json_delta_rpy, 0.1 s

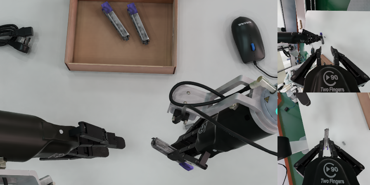R 372 -64 92, -17 50 -85, 88 -31 -36, 16. L 374 53 164, 0 -70 -72, -26 70 -67, 40. Camera 299 -2 847, 25 1 -97, 0 -100 -1

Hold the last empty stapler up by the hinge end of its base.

{"right": {"position": {"x": -3.9, "y": 16.2, "z": 9.5}, "rotation": {"roll": 4.6, "pitch": 2.1, "yaw": -0.1}, "grip": 0.11}, "left": {"grip": 0.41}}
